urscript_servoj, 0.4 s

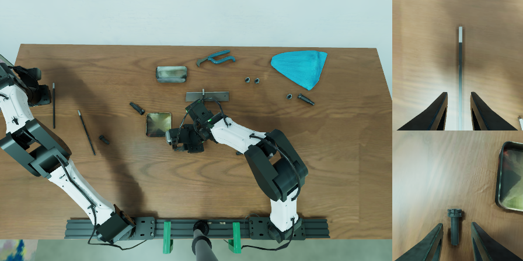R joints 37 119 71 -24 -31 -60, 288 77 28, -9 58 -81, 98 20 3, 30. L joints 38 145 128 -52 11 27, 467 594 64, 41 11 -91, 20 -98 -3, 25. Camera 33 34 909, 34 -2 -94, 0 -100 2
servoj([0.6531, 2.0704, 1.2455, -0.4261, -0.5400, -1.0436]) # right
rq_move(172) # right
servoj([0.6681, 2.5251, 2.2369, -0.8993, 0.1911, 0.4754]) # left
rq_move(184) # left

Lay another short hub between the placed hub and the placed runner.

servoj([0.6546, 2.1086, 1.2499, -0.4224, -0.5363, -1.0432]) # right
rq_move(169) # right
servoj([0.6681, 2.5251, 2.2369, -0.8993, 0.1888, 0.4754]) # left
rq_move(182) # left
